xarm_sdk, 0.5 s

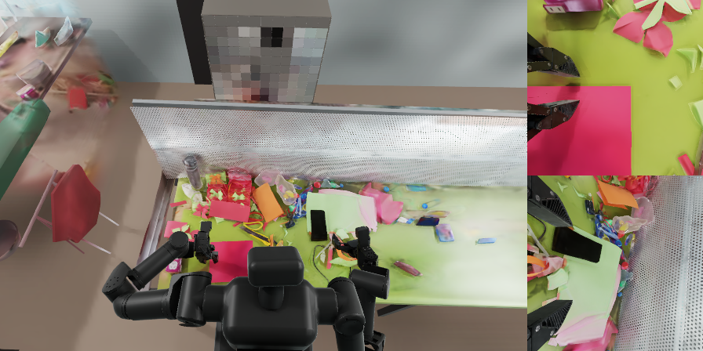R 369 -345 173, 78 19 -60, 25 -97 2, 108. L 250 276 24, 1 0 -100, 8 -100 0, 40. Camera -136 32 1398, 54 0 -84, 4 -100 2
right.set_servo_cartesian([368.7, -345.0, 172.7, 178.1, -53.0, 15.9])
right.set_gripper_position(850)
left.set_servo_cartesian([249.8, 275.5, 23.7, 179.9, -0.3, 4.4])
left.set_gripper_position(317)

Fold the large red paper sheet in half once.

left.set_servo_cartesian([249.1, 275.0, 15.8, 179.9, -0.3, 4.4])
left.set_gripper_position(98)
